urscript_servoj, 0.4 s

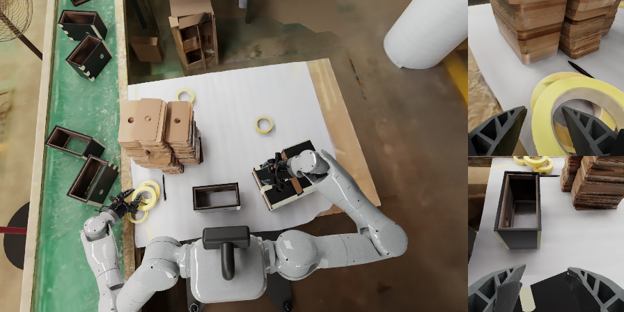R joints -28 -3 27 -125 43 26 61, 308 -165 239, 6 61 -79, 100 -3 6, 48. L joints 131 -51 -128 -91 -23 5 -56, 299 441 43, 71 -41 -57, -50 -87 0, 40. Camera 46 -18 1278, 32 -2 -95, -5 -100 0
servoj([-0.4849, -0.0440, 0.4723, -2.1878, 0.7425, 0.4530, 1.0631]) # right
rq_move(101) # right
servoj([2.2895, -0.8975, -2.2270, -1.5853, -0.4051, 0.0835, -0.9839]) # left
rq_move(127) # left

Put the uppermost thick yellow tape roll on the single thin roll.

rq_move(103) # right
servoj([2.2855, -0.8975, -2.2216, -1.5772, -0.4033, 0.0757, -0.9833]) # left
rq_move(255) # left
